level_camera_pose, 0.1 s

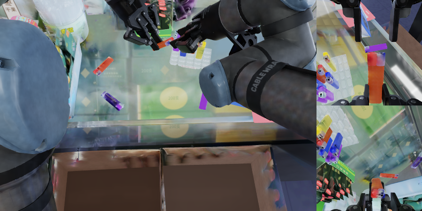R 60 551 479, -57 77 31, -47 0 -88, 40. L 4 606 508, 57 77 -30, -47 0 -88, 21. Camera 751, 1 89 46, 100 -1 0
R515638370443577531453500412040 L501652377557577470453500412021

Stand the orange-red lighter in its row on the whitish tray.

R513641371443577531453500412040 L501652377557577470453500412000
